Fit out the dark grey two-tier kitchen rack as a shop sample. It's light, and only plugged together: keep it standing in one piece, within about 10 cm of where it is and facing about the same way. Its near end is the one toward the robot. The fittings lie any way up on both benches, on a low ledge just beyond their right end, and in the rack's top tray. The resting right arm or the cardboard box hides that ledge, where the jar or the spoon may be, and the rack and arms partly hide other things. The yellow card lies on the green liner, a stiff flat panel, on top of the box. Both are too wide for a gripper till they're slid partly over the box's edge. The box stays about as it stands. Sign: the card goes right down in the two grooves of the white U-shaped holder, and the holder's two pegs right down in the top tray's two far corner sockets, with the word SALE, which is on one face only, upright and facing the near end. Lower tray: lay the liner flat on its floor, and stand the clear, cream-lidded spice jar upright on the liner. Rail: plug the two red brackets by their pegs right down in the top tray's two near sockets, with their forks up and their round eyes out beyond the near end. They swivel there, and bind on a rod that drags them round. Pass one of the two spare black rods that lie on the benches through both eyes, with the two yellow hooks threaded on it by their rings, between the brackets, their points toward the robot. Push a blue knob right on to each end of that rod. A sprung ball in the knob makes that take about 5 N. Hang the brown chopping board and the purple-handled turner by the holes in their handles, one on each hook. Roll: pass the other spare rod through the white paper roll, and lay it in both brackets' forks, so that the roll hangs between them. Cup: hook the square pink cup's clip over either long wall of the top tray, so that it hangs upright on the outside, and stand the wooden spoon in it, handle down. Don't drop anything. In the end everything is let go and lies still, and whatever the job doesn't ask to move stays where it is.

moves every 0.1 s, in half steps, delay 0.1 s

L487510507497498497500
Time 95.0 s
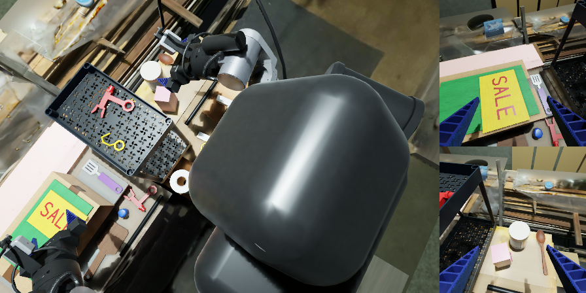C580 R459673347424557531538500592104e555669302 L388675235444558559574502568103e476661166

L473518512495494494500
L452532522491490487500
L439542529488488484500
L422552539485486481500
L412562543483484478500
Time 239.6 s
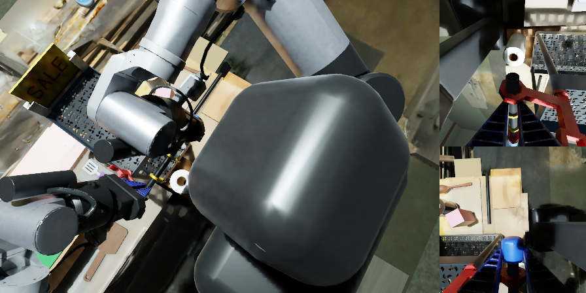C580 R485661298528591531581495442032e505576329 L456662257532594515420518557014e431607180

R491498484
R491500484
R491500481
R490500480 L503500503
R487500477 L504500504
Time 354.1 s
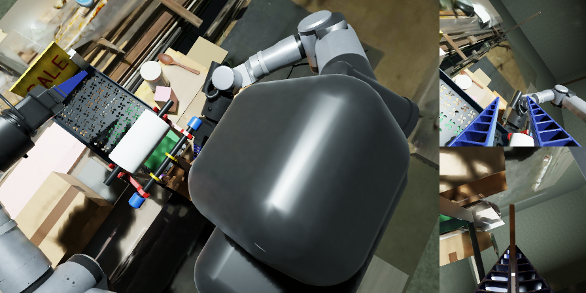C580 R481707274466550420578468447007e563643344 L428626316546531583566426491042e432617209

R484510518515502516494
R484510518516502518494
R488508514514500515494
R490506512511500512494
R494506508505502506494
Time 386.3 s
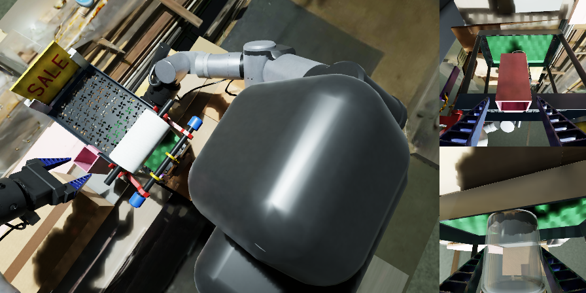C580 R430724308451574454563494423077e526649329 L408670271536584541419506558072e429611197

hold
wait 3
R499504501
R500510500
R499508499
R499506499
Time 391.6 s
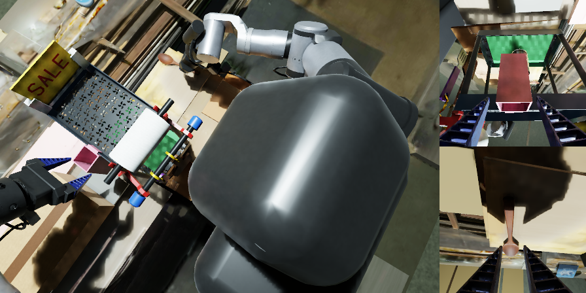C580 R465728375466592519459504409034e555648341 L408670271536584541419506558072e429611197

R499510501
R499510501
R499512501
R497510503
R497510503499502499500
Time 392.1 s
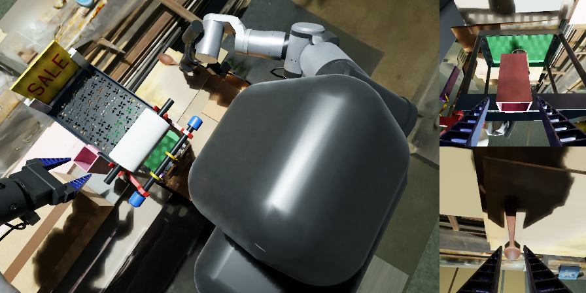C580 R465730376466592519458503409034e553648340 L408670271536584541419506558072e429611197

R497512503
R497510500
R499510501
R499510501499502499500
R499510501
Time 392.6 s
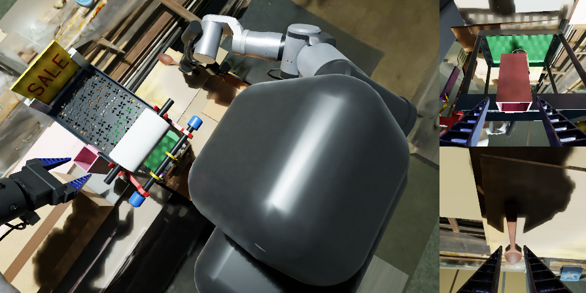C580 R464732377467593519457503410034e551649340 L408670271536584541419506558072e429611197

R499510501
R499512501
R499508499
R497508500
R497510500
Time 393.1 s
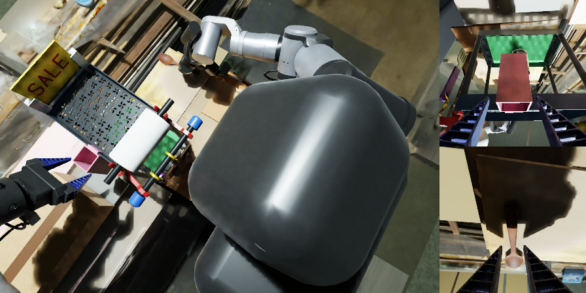C580 R464735378468593518456503410034e549649339 L408670271536584541419506558072e429611197

R499508499
R499508499
R500508500
R500510500
R500510500
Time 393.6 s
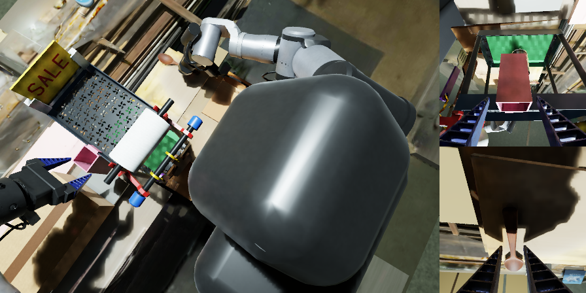C580 R464736378468593518456503410034e548649338 L408670271536584541419506558072e429611197

R499510499
R499510499
R500510497
R503512497
R500500500
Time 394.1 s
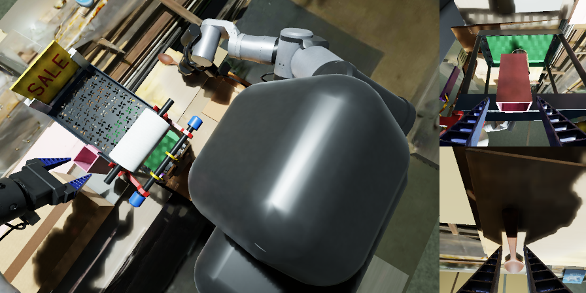C580 R463738378467593519456503410034e547650338 L408670271536584541419506558072e429611197

R500500500500500500500
hold
hold
hold
hold
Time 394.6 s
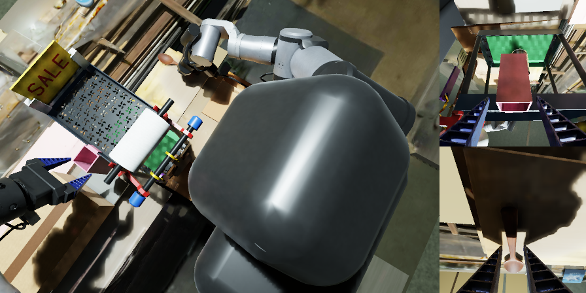C580 R463738378467592519456502410034e547650338 L408670271536584541419506558072e429611197

hold
R501498501
R501498501500500500466
R501500501500500500466
R503500500500500500481
R501500501500500500491
R501500501500500500492
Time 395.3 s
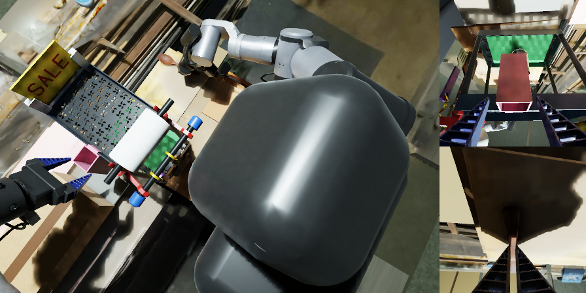C580 R462738378467592519457502410010e547650338 L408670271536584541419506558072e429611197

R501500501500500500492
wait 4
R503480500 L492494491503508506500
R503458500 L482488484504514513500
R496432496 L469476472508522523500
R492420488500496503492 L462468464514530530500
R480404469500488508492 L467458468518538540500
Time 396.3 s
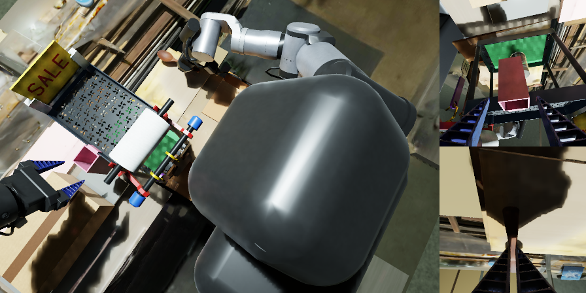C580 R463728377467593518457502410010e551647341 L404667267531586540428494569072e429609194

R472394455497484511492 L476452474521544546500
R464384443497482514492e519490509 L506448500522540548460
R461378443497480514492e511492506 L527452521525532545460
R457382433494478517492 L556450541525530545471
R455384433495476518492 L567448549526526546490
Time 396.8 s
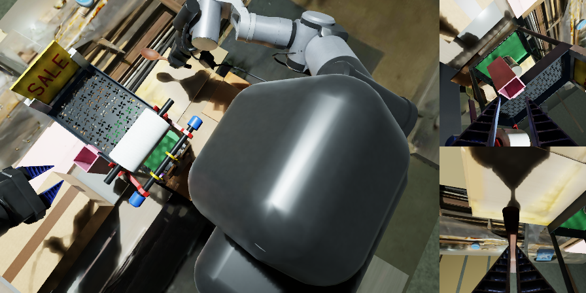C580 R456701364456589509471495404010e556643344 L403654267509585551464455582036e431603178

R454390426496474520492 L565436547528522551500
R451394423496474520492 L551430535529518555500
R451402420496472520492e470502497 L534422525530516559500
R450402419495470521492e463506493 L525420515530512559500e535474441
R447408410492470521492 L515424508527508556500e536476445
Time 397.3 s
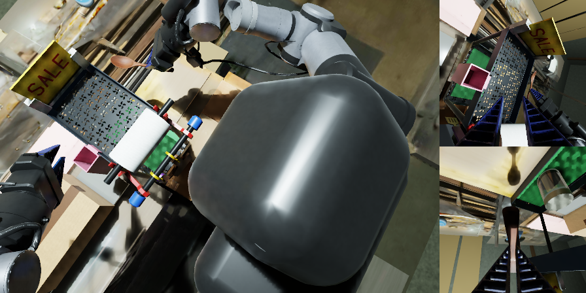C580 R445675344442581492497488401010e552640346 L413635277479566573508427568030e438596162

R446410411493470522492 L513430505526508552500
R446414409493470522492 L510444502519508542500
R446412409493470522492 L508456500514506533500
R446414409493470522492 L504468502512502525500
R449416409494470520492e430498477 L506480500509502516500
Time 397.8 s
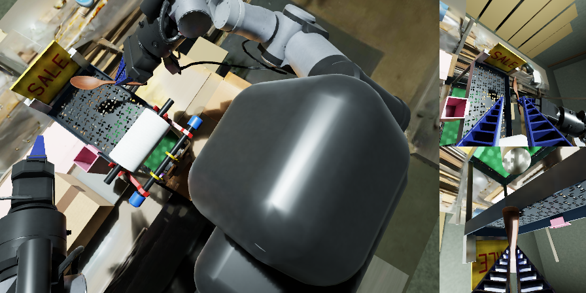C580 R432653320433568470527484405010e540639345 L414618278462537585541425552030e445591152

R449416409494470520492e425494474 L504492499504502507500
R447412407492470521492
R451422417494474520492
R457430420494474517492
R466442436494478514492
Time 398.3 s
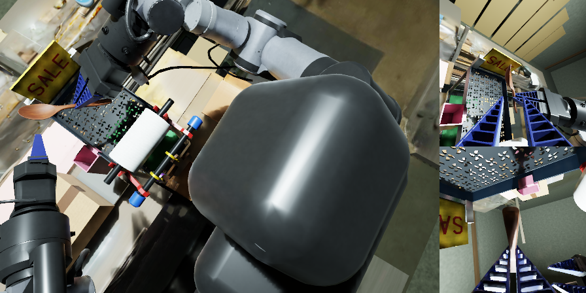C580 R419633298433554449553486416010e523637339 L414616278461533586546426549030e446590151

R471452448495484513492
R480468464497490508492
R486476473498492504492
R492488486
R498494491
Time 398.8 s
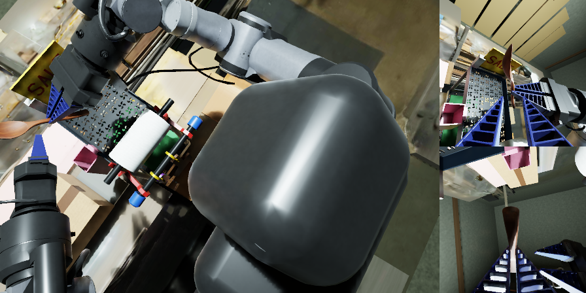C580 R414624288435547440563489423010e515633335 L415616278461533586546426549030e446590151

R499498496
R499498496
R500498494
R502500496
R502500496
R502500496
R502500496
R502498496
R500498497
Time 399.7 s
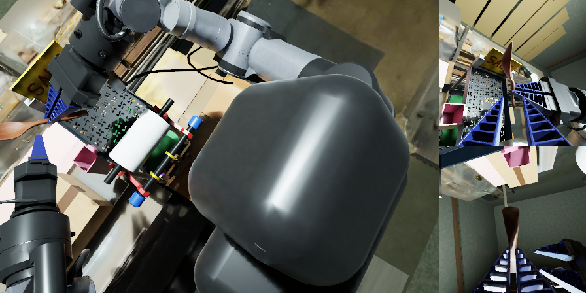C580 R414624288436547440563489424010e514632335 L415616278461533586546426549030e446591152

R500500497
hold
L494508517496496496500
L486514532493492490500
L484512539496494493500
L482512536
L483514532
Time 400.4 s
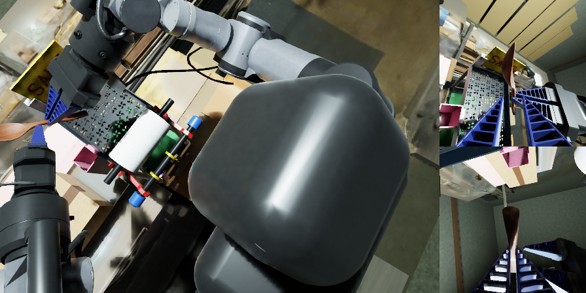C580 R414624287436547439564489424010e514633335 L412619284460538583541426553030e440598159

L485512528
L491506517500500497469
L495502507500500497469
L496498501500498500483
L497500500500498500493
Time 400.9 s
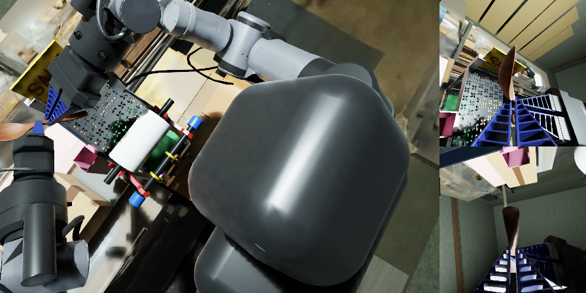C580 R414624287436547439564489424010e514633335 L410621289460538583540425553007e436602164

L497500500500500500493
L497500500500500500493
hold
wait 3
R500498500500500500518
R500498500500500500518
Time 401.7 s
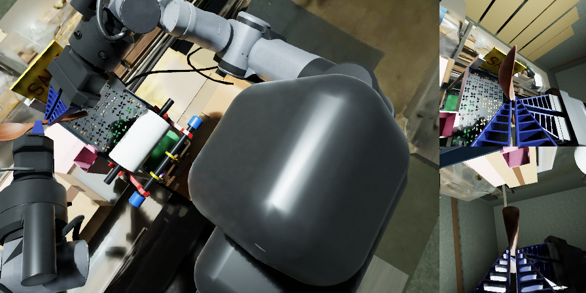C580 R414624287436547439564489424011e514633335 L410621289460538583540425553007e436602164

R500498500500500500514
hold
hold
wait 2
R514490515 L500506497498508510493
R529480528 L500512492496518520493
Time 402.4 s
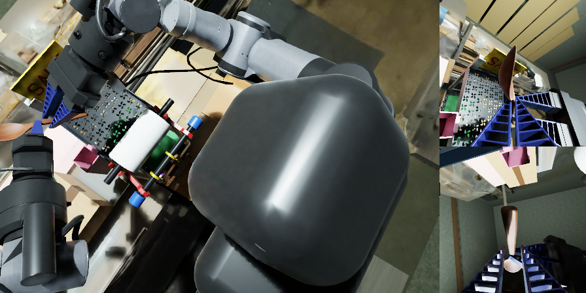C580 R414623287436547439564489424027e515632336 L410621289460538584542426553007e437602163

R536472543 L495526480493530534493
R539472543 L493532474490538545493
R526480531 L493540474490536542493
R511492515 L490528480494528532493
R507498507 L492520483493520522493
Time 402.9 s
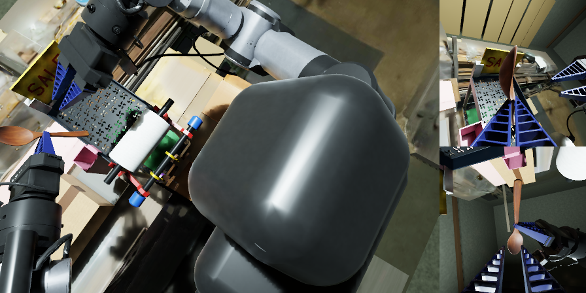C580 R422618295436547439564489424027e519630340 L410627284475532591577450539007e441596156

R504498507 L492514486495516521494
R501498507 L493508490498516521493e503524492
L491514487498520524493e500550492
L493514487498520521494
L492522480496530534494
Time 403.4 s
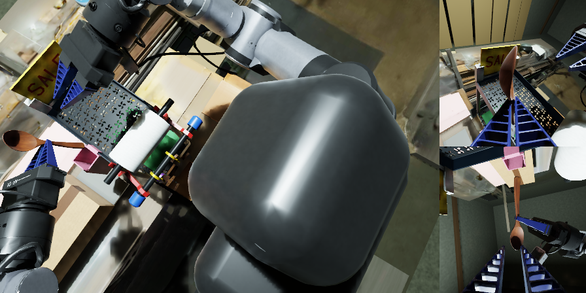C580 R423617295436547439564489424027e519630340 L409631281485532594592470525007e443599154

L494528481496530534494
L492530483497524527494
L495530491498510513494
L497530497
L503520500
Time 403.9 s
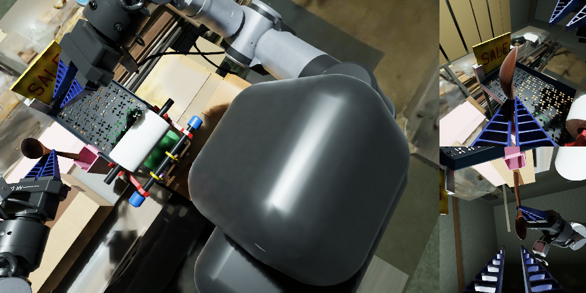C580 R423617296436547439564489424027e519630341 L408638278496533594599491507007e443611154

L503508500
hold
hold
L503512500501492499494
L507522499501484499494
L513548499499490499494
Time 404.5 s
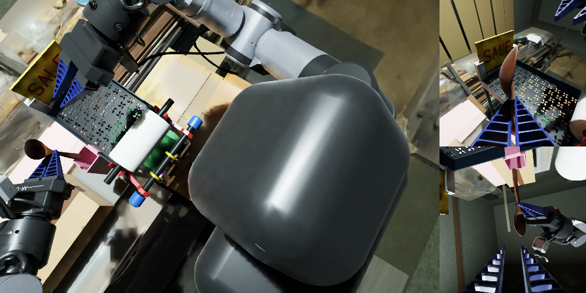C580 R423617296436547439564489424027e519630341 L408641278492533594599490512007e444612154

L514562501
L510574502
L504576502
L503568500
L501560499
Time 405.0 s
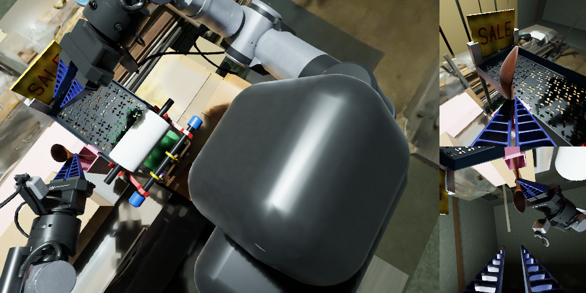C580 R423617296436547439564489424027e519630341 L411657279490533594599490514007e445618154

L501546499
L501538499
L499520499
L499508499
hold
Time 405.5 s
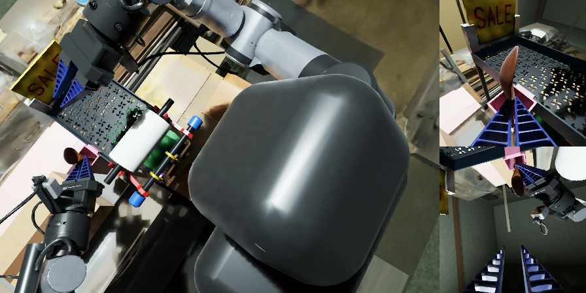C580 R423617296436547439564489424027e519630341 L411666279489533594598490515007e447625155

hold
L500500500500498500526
L500500500500498500526
L501500501500500500519
hold
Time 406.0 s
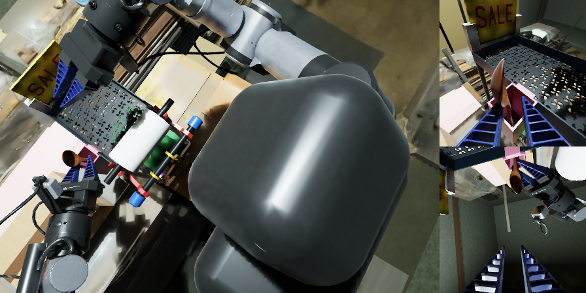C580 R423617296436547439564489424027e519630341 L411666279489533594598490516030e447624155

hold
hold
hold
L502492479
L504486461
L505480441
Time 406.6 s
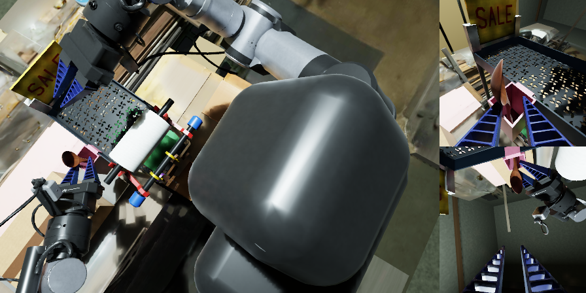C580 R423617296436547439564489424027e519630341 L412665276489533594598490515031e448624153

L508476432
L507480445
L504488463e533512477
L502494482e520518490
L500496494
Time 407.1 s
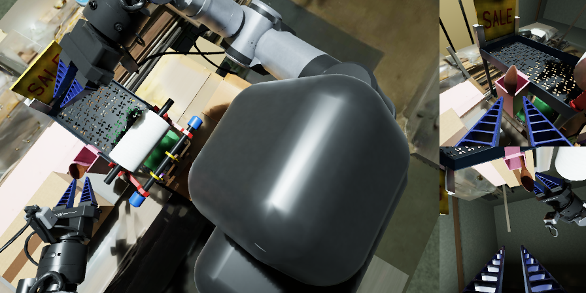C580 R423617296436547439564489424027e519630341 L413661264489533594598490515031e457623144

hold
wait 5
L502490482
L504478463
L505470446
L507466439e552512471
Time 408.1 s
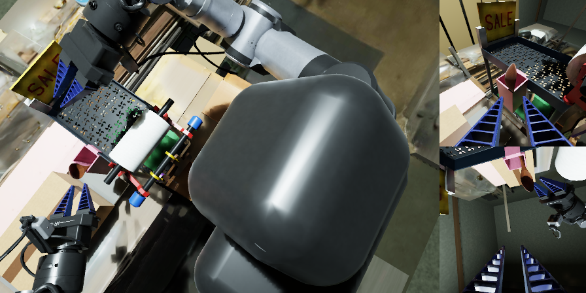C580 R423617296436547439564489424027e519630341 L414657258489533594598489515031e460622141

L505474449e546524482
L503480465
L501490483
L502496496
hold
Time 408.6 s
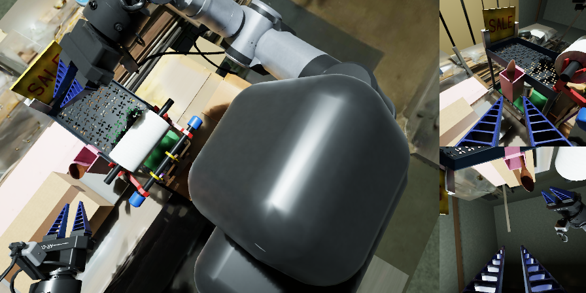C580 R423617296436547439564489424027e519630341 L415652249489533594598490516031e468624137

hold
hold
hold
hold
hold
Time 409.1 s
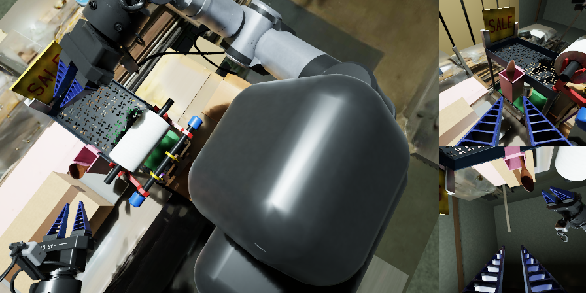C580 R423617296436547439564489424027e519630341 L415652249489533594598490516031e468624137

hold
hold
hold
hold
hold
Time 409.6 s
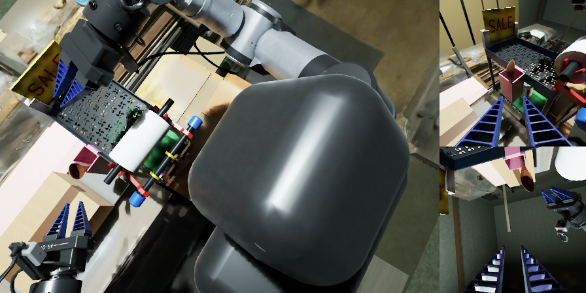C580 R423617296436547439564489424027e519630341 L415652249489533594598490516031e468624137

hold
hold
hold
